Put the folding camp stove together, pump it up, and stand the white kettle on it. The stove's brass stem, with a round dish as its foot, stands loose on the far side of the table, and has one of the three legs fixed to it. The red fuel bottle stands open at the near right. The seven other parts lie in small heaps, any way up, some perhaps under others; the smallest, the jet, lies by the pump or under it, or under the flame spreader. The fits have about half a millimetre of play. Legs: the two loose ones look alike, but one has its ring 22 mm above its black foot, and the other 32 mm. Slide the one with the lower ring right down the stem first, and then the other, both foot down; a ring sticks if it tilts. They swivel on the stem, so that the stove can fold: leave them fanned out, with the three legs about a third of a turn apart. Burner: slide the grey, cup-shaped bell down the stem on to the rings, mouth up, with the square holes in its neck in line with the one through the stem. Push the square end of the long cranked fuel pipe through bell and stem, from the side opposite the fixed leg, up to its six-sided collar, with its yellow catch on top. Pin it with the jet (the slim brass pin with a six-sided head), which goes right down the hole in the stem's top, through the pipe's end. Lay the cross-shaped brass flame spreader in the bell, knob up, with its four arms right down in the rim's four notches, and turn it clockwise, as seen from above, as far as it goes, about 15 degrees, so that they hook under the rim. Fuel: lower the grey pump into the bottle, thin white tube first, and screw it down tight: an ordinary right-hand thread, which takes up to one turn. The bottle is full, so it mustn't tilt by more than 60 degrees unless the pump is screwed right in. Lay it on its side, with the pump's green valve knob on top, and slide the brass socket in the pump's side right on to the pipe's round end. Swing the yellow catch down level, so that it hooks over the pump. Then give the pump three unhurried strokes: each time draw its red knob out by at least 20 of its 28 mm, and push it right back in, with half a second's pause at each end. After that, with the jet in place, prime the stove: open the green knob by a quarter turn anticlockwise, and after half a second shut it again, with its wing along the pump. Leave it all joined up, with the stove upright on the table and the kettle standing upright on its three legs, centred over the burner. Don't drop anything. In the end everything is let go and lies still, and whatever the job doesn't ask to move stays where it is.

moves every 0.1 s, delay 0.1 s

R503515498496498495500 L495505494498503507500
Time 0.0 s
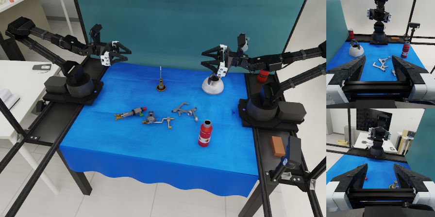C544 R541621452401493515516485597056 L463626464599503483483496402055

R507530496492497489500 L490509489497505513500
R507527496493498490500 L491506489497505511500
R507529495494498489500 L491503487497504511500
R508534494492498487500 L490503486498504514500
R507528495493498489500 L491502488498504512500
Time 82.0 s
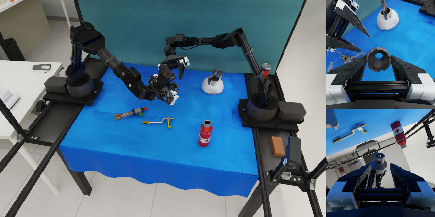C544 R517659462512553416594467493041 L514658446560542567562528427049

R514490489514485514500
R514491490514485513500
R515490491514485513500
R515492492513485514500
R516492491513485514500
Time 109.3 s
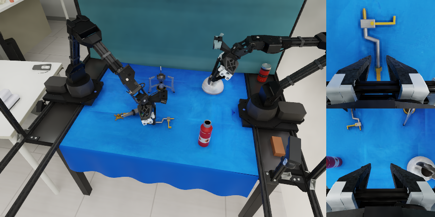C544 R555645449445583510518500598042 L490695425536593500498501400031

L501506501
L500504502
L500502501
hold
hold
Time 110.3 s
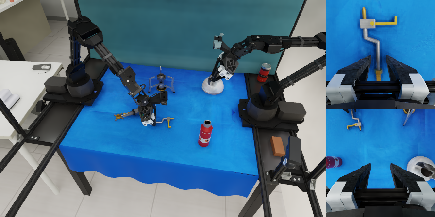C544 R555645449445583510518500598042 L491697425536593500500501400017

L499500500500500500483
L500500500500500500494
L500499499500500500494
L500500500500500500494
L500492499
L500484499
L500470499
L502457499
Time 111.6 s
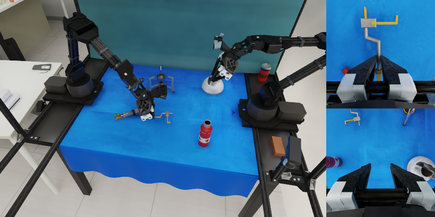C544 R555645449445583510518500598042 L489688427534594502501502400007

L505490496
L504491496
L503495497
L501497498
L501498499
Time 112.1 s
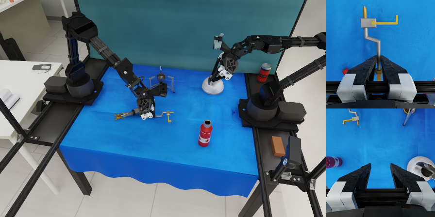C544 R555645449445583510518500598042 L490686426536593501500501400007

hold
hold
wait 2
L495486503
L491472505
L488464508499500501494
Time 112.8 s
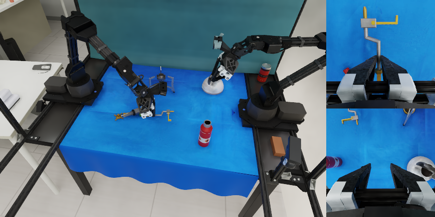C544 R555645449445583510518500598042 L490681426537593500500500400007

L485465510499501502494
L484466512498501503494
L485467514498500504494
L486468516496500505494
L487469516495500506494
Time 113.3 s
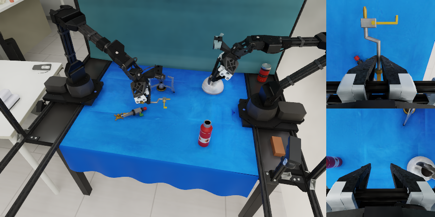C544 R555645449445583510518500598042 L484663429534594495496496400007

L490467516494500505494
L493466516491501506494
L495465516488503506494
L497470516488502506494
L500474515486503508494
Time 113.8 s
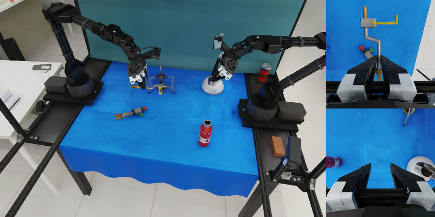C544 R555645449445583510518500598042 L480647437527594481493483402007

L501475515484504510494
L506480516482505511494
L509485516481505511494
R488491498505503501491 L512495513481505511494
R476482497509505501491 L514501511481505512494
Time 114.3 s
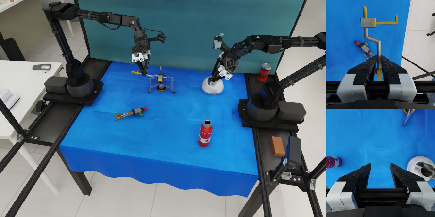C544 R555645450446583513522499598039 L482637444513589456487458410007

R476481494509502502494 L512505507487503509494
R472483494512503502500 L514509507486504509494
R467485497516508502500 L519512506484505510494
R461488492520508503493 L527520509481506512494
R461490493521508503493 L532524510480506512494
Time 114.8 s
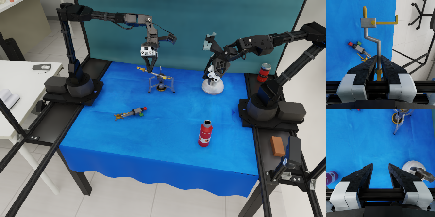C544 R542641447448578535532480593031 L489639448498578438486438423007

R473491495515505503495 L522519505486503509494
R478494497512505503500 L521521502489502507494
R476496498513506503500 L525524500490503506494
R474498496514506503500 L529530500489503506494
R472502494514506504500 L529532500491502505494
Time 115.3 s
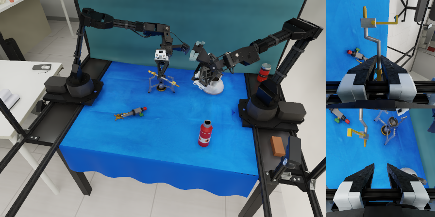C544 R531642446452568555541462583027 L500649450487567427489425434007

R471507494514506504500 L529532498493501504494
R473508495513506504500 L527531497494501503494
R481502495509504503500 L518521497495501502494
R486503497506502503500 L508512497497501502494
R488506497504501504500 L502504498
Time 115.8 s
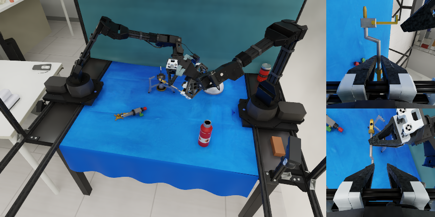C544 R522649445456558569548450572027 L510659450484562423490422438007

R489507496503501504500 L500503497
R490505496503501503500 L500503497
R492503496503500503500 L500503497
R493500497502500503500 L500503497
R494498497502500503500 L499502498
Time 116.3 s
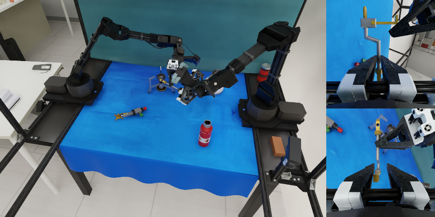C544 R519655444458555572549448569027 L510659449484562423491421439007

R493497497502500504500 L499501498
R493497496502500504500
R493497496502500504500
R494494496501500504500
R496491496500499504500
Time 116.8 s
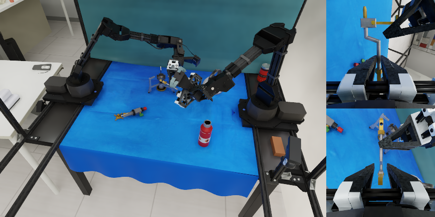C544 R518658444458554573550446568026 L510659449484561422491421440007

R497490497500499503500
R497489497501499503500
R497489497500499504500
R497489497500499503500
R498490497500500503500
R499491498
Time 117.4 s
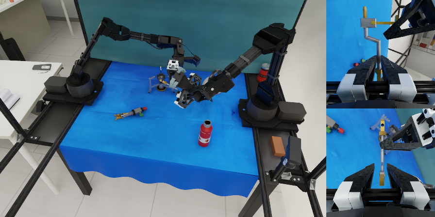C544 R517657444457553573550447568027 L510659449484561422491421440007

R499494500
R500496500
R500498500
hold
hold
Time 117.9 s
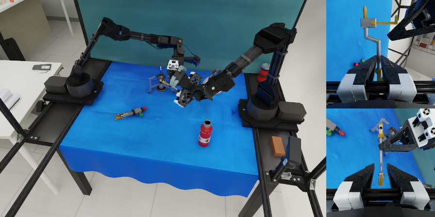C544 R517656443456552573551448568026 L510659449484561422491421440007

hold
R496502505501500499500
R493503509503500499500
R492506511503500498500
R494507510502501497500
R496508510502501497500
R496509509
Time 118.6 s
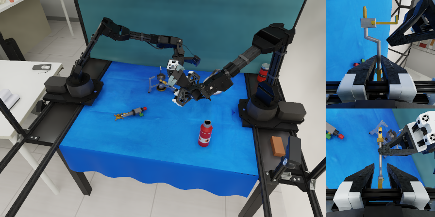C544 R515656445456551574552447567027 L510660449484561422491421440007

R496510509
R496510510
R496510511
R497510510
R498509507
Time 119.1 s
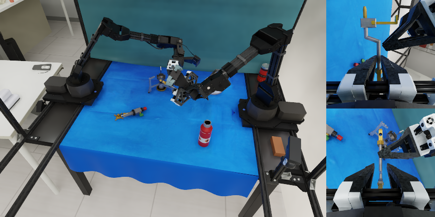C544 R513657448456550574551446567026 L510660449484561422491421440007

R499507506
R500508505
R500507504
R500505504
R500503503
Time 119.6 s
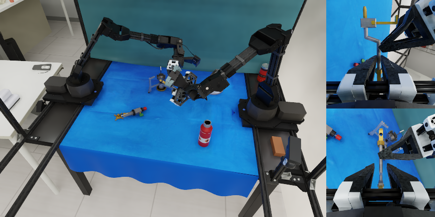C544 R513658449457551574551445567026 L510660449484561422491421440007

R500502501
hold
hold
hold
R501500500500500500474
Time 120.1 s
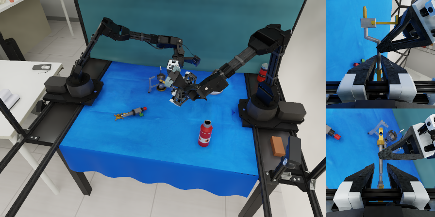C544 R513659449457551575551445566026 L510660449484561422491421440007

R500500500500500500474
R500500499500500500487
R501500501500500500493
R501500500500500500493
R501501501500500500493
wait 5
L500500500499500500516
L500500499499500500516
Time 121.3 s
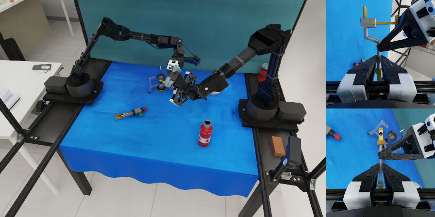C544 R513659449457550575551445566007 L510660449483561422491421440009

L502495505499500499512
L503494510
L506482524
L510474538
L509480533
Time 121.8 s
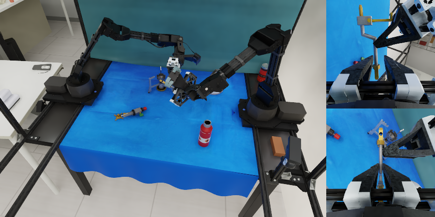C544 R513659449457551575550445566007 L511654454482560422489420441021

L505491519
L503498506
L502500501
L502500501
L502501502
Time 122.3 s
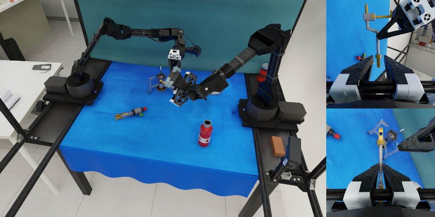C544 R513659449457551575550445566007 L512652459483560422490420441021

L502500501
hold
hold
hold
hold
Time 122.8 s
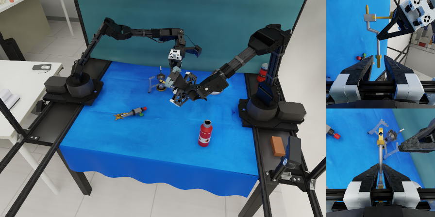C544 R513659449457551575551445566007 L512652459484560422491420441021

R497502502497504502493 L497485503501499499500
R495505504495508503493 L493471506501499498500
R493509506494511504493 L491459508502499496500
R495508505496509503493 L493461507501499495500
R494508505495508503493 L491462511502498493500
R493510505494510504493 L488461514503497490500
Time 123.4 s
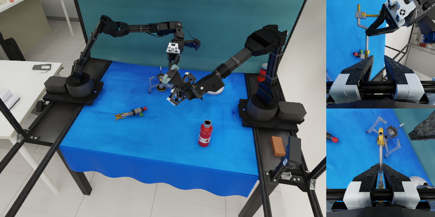C544 R512662451463554576561452564007 L510642461486562423489421439021

R492512506493511504493 L484456516503496488500
R494509505495508503493 L487468513502497491500
R494510507495509504493 L485472514503497489500
R492512507493512505493 L481472518504496485500
R492512506493511504493 L481473517504496485500
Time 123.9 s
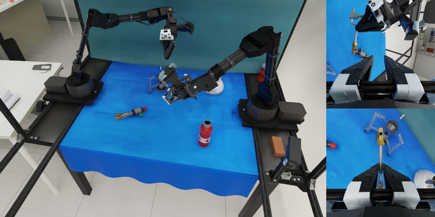C544 R509666454471559575572462558007 L504628466499567425480427435021

R491513509492513505493 L480476521505495483500
R490516510491516506493 L477480522506494481500
R489518512490518507493 L474483524507493479500
R488518512490518507493 L474487525507493479500
R488517511489518507493 L475494524506493480500
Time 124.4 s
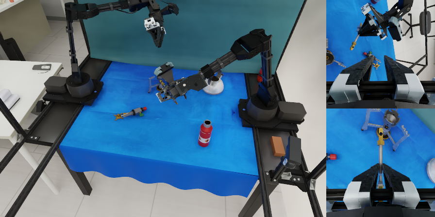C544 R506672458482567572587477543007 L494619475525570433465441427021

R488518511489518507493 L475499523506493480500
R488518511489518508493 L476504523506493479500
R488518511489518508493 L476508525506492479500
R488517510489517507493 L476515524505492480500
R488516510489517507493 L476519524505492480500
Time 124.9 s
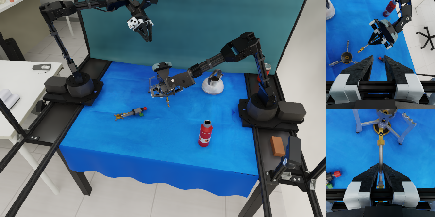C544 R501680463493577564598493520007 L483619485553563443456464418021

R489513513491515507493 L477525523505493481500
R491512518492513506493 L478529523504492482500
R492508514495508504493 L484525517501494488500
R495504508497504502493 L485528515501495490500
R496501502 L485533514501495489500
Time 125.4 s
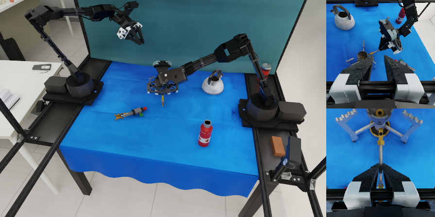C544 R499684470498582557600500503007 L475628493572551453454483413021

R496500497 L486531514501495490500
R497501497 L487535514500495491500
R497500498 L486539513500495491500
R497500498 L487539512499495493500
R498501498 L488540511498496495500
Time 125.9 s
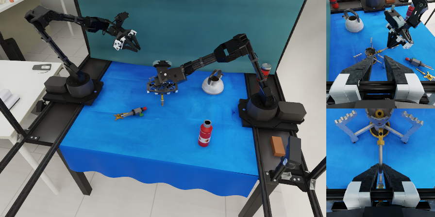C544 R499684470498583556600501502007 L469640499582540459457497410021

R498500498 L489543509498497495500
L489544508497497496500
L489545506497497497500
L490546505496497498500
L490545503496498498500
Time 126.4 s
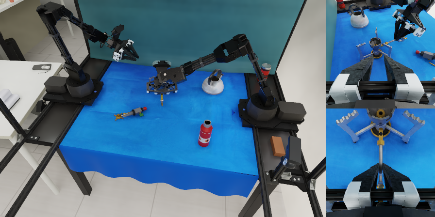C544 R498684470498583556600501502007 L465657504586534462459504409021

L492535501496498499500
L493530499496499500500
L494527497496499501500
L493527497496499501500
L494523496496499501500
